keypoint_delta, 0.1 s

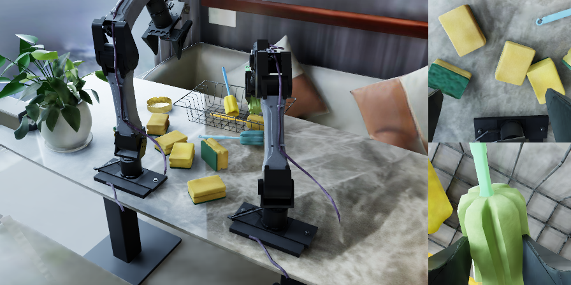R 146 679 1410, -7 77 64, 100 8 1, 37. L -150 451 1300, 25 89 38, 86 -2 -51, 87. Camera 757, 0 52 85, 100 0 0

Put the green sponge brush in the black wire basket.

R495513500519502502488498501 L500500500500500500500500500
